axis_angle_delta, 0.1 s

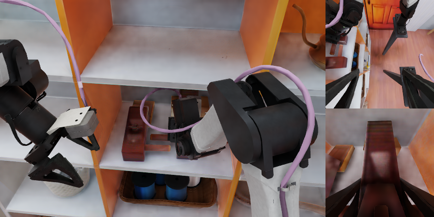R 485 -73 58, 85 0 -53, 0 -100 0, 64. L 191 126 218, -9 -66 -75, -100 3 9, 89. Camera -132 -48 617, 78 7 -62, 8 -100 0

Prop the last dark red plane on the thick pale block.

right position: 0.6 -0.1 -0.2; rotation: -0.41 0.37 0.84 0.6; gripper: 2.2
left position: 0.0 0.0 0.0; rotation: -0.31 0.95 0.00 0.1; gripper: 9.0
